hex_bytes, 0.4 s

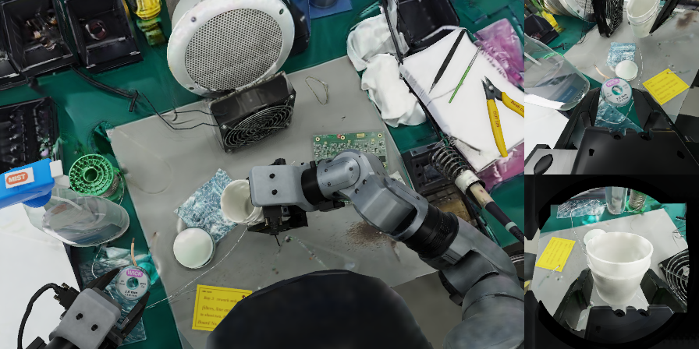R -14 651 132, -75 65 -10, -12 1 99, 59. L -177 628 17, 42 59 69, 79 13 -59, 45. Camera 714, 0 96 26, 100 0 0

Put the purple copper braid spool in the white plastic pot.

800800800800800800C749F971B9028C78B0D3BFFF
